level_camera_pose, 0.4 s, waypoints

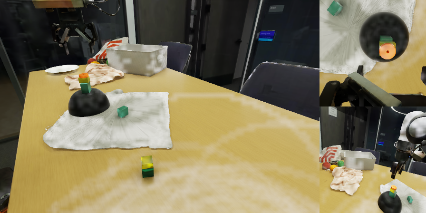R -305 109 654, 1 100 0, -99 1 -10, 88. Camera 334, -1 46 89, 100 1 0
R424527413501600500401501490088

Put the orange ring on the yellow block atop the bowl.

R424526413500600500401500489088
